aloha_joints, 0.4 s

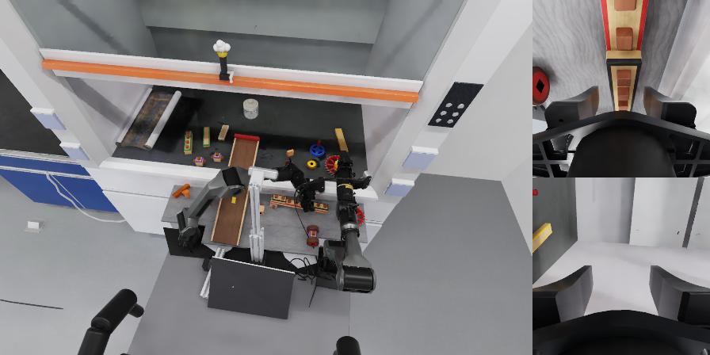R joints 6 45 -23 1 -16 86, 291 -271 234, 100 8 1, -2 7 100, 53. L joints -59 129 -104 -19 48 36, 221 -194 -13, -1 -45 -89, 100 5 -4, 55. Camera -461 -101 1108, 57 10 -82, 17 -98 1
[-1.037, 2.250, -1.814, -0.334, 0.840, 0.635, 0.64, 0.104, 0.786, -0.407, 0.011, -0.283, 1.498, 0.62]

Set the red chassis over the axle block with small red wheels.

[-1.045, 2.292, -1.841, -0.335, 0.814, 0.624, 0.18, 0.104, 0.786, -0.407, 0.011, -0.283, 1.498, 0.62]
